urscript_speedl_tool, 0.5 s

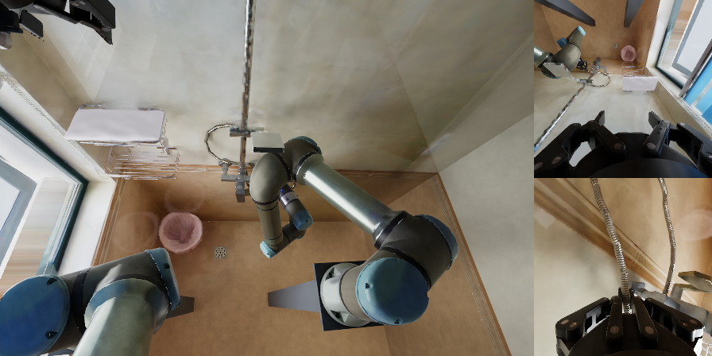R 141 1005 549, -42 28 87, -74 45 -50, 15. L -253 261 356, -4 87 48, -100 -1 -7, 88. Camera 700, 11 88 45, 99 -13 0

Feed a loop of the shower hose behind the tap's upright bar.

speedl(in_tool([-0.074, 0.033, 0.009, -0.06, -0.22, -0.14]), a=5) # right
rq_move(255) # right
speedl(in_tool([0.000, 0.000, 0.000, 0.00, 0.00, 0.00]), a=5) # left
rq_move(0) # left
